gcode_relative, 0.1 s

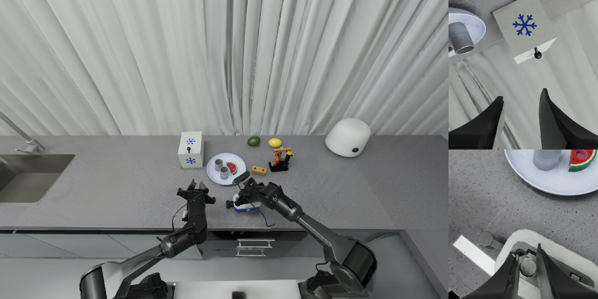R 318 -39 128, 47 33 -82, 59 -81 1, 13. L 323 150 212, 94 13 -33, 4 88 47, 29. Camera -64 31 822, 69 0 -73, -2 -100 -2

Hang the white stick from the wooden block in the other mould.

T1 G91 G1 X0.1 Y-0.3 Z-2.7 A0.1 B0.0 C0.2 S0.0
T2 G91 G1 X0.0 Y0.0 Z0.0 A0.0 B0.0 C0.0 S30.3
